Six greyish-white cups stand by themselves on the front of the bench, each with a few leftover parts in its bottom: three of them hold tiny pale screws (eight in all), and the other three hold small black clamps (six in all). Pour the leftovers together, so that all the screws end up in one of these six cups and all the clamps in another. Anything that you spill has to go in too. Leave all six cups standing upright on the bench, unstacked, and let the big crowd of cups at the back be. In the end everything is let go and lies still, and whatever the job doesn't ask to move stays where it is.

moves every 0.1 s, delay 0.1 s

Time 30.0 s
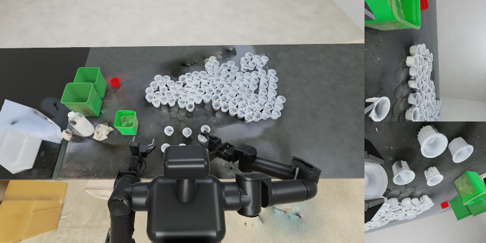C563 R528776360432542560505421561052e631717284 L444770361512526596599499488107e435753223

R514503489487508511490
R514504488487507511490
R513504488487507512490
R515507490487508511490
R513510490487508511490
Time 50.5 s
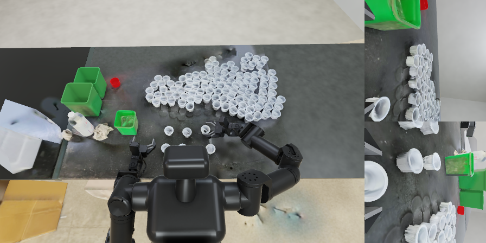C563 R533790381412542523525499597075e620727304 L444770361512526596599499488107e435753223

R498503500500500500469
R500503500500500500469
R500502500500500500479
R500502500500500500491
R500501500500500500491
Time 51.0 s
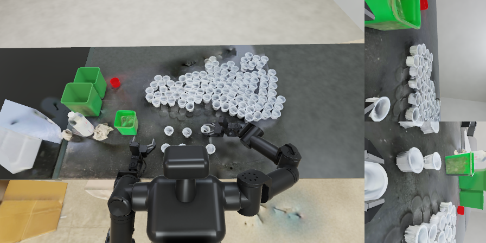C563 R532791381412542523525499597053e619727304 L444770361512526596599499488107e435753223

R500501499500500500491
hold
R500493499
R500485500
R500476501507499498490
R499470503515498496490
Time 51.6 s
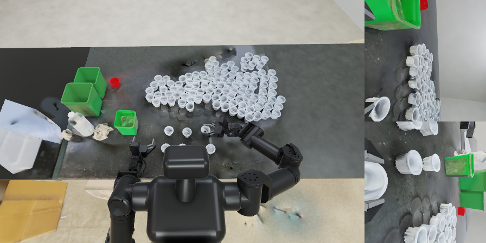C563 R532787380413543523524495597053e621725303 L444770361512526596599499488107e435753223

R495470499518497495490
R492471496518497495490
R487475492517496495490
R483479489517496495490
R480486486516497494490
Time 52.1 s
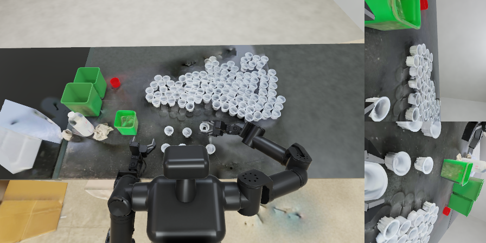C563 R527776378416543533516462591053e625720300 L444770361512526596599499488107e435753223

R479492484516497494490
R478495483516496494490e500505495
R478498483515496493490e499507496
R477498483515497493490
R476497483515496493490
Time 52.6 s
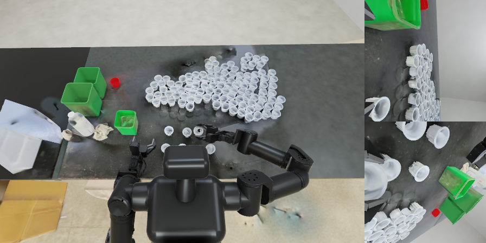C563 R518775370420543542505435576053e625721298 L444770361512526596599499488107e435753223

R484498488508497497490
R487498490507498497490
R487498491510498495490
R485497488509497496490
R488498491508498496490
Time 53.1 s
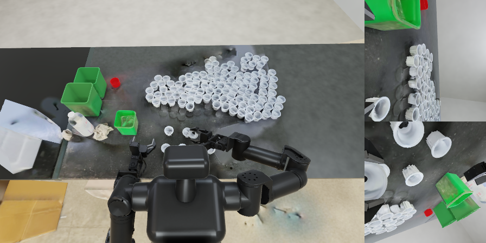C563 R511774365422543546495423563053e624723298 L444770361512526596599499488107e435753223

R490499492507498496490
R491498493507498496490
R493498495506498497490
R494498495503498498490
R495499496505498497490
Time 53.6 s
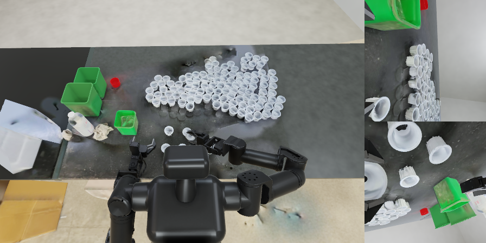C563 R508775362424543549488417554053e623724299 L444770361512526596599499488107e435753223

R494498497508498495490
R494498496508498494490
R494497496506498496490
R496498497
R498498499
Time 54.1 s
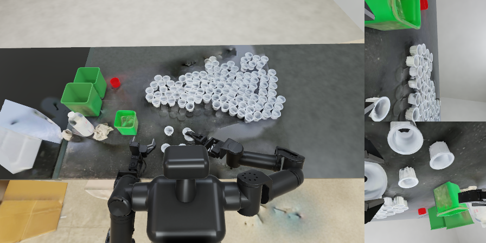C563 R506775361426543552480413544053e622726300 L444770361512526596599499488107e435753223

R499498500
R499498500
R499498500
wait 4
R493502495506497496490
R486505491512493492490
R482508487512492491490
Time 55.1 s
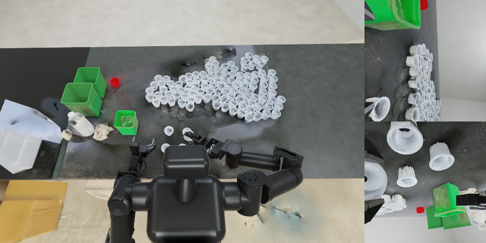C563 R503775359426542552473410534053e621727301 L444770361512526596599499488107e435753223

R485508490510494492490
R489506493507495495490
R492505495509494493490
R494505496511494491490
R495504497507496495490
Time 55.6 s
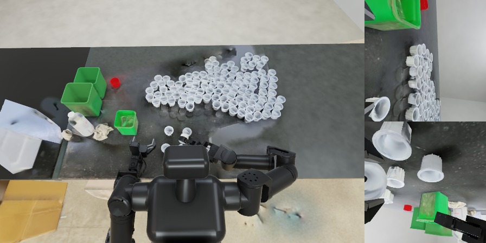C563 R497777356426542552458410513053e617729305 L444770361512526596599499488107e435753223

R498502498508495494490
R499501498512493491490
R499502498513493490490
R500502498514493490490
R500502498514492490490
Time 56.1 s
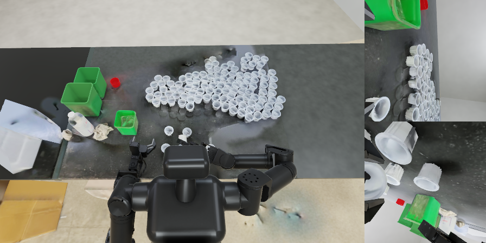C563 R496777354425542552445417488053e616729307 L444770361512526596599499488107e435753223

R500503498513492490490
R500503499513493490490
R500503499513493490490
R500503498513492490490
R500503499514492490490e500500501
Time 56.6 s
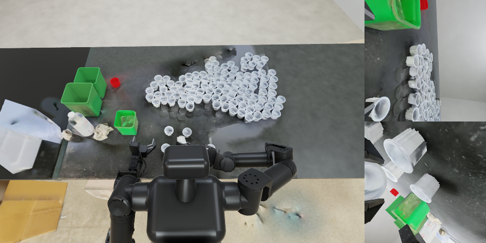C563 R495777353425542551436435460053e616727309 L444770361512526596599499488107e435753223

R500502500508496494490e500502499
R501502501
hold
hold
R504497504493503504490
R508494507487505509490
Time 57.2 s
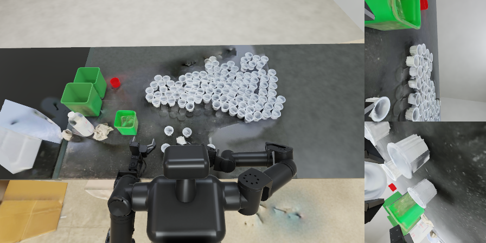C563 R496778353425543551435437457053e617726308 L444770361512526596599499488107e435753223

R513493511486506511490
R516495512485507510490
R517497513485507510490
R516497513485506510490
R517500514485506509490
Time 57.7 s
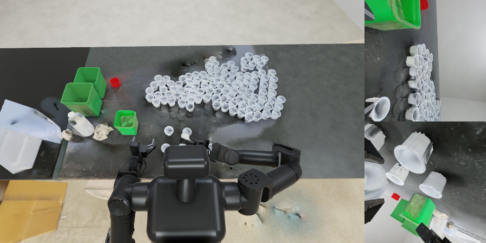C563 R502776357422543546446417486053e621722305 L444770361512526596599499488107e435753223

R517499515486506509490
R518500515485507509490
R518500515485507509490
R517500515485506508490
R517501515484506508490
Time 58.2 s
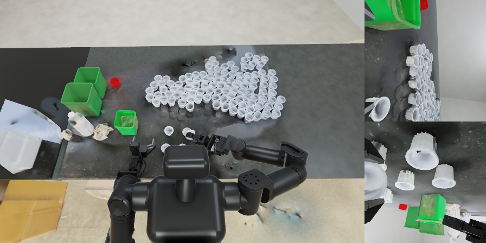C563 R510776363420543541461410518053e624719303 L444770361512526596599499488107e435753223

R518500516485507508490
R518500516485507508490
R517500515484506508490
R518501515484506508490
R518501515484507507490e500504496
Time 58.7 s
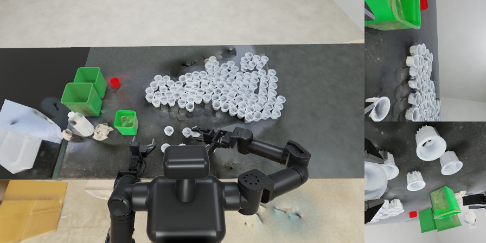C563 R517777369417542537478415549053e625718302 L444770361512526596599499488107e435753223

R518501515484507507490e500505496
R517503513483507508490
R517504513483506507490
R516505512484506507490
R516506513484507507490
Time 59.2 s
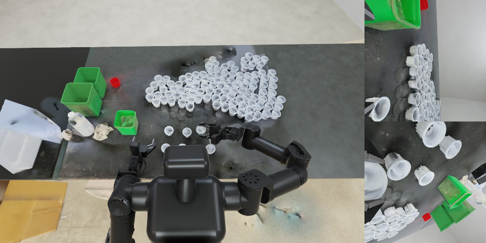C563 R525777376415542533496433574053e624719302 L444770361512526596599499488107e435753223

R515510511482506506490
R513512510482506506490
R510514509483506506490
R508516506483506506490
R506516504483506506490
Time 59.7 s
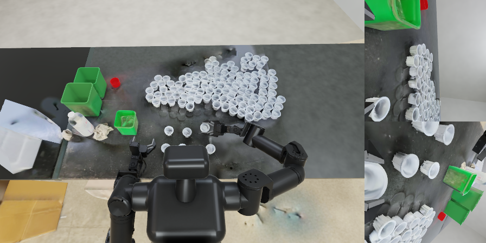C563 R531783380414542528511461592053e622722304 L444770361512526596599499488107e435753223

R504515502484506505490
R502510501490504503490
R501509500490503503490
R502509500487504504490
R501508500489504503490
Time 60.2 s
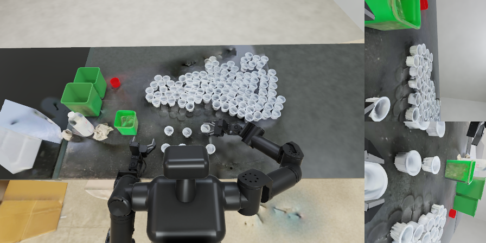C563 R532788381413542525520486597053e620724305 L444770361512526596599499488107e435753223

R501507500491503502490
R501507500491503502490e497507498
R501505501493502502490e498507498
R500504500497501502529
R501505501499501500529
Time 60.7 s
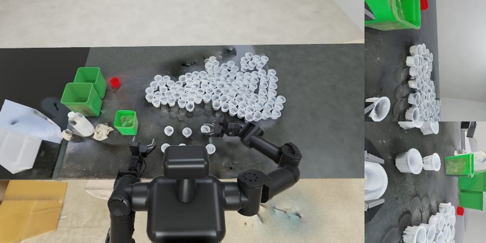C563 R532790381412542523524498597059e619726304 L444770361512526596599499488107e435753223

R501504500499501500522
R501502500500501500507
R501502500
hold
hold
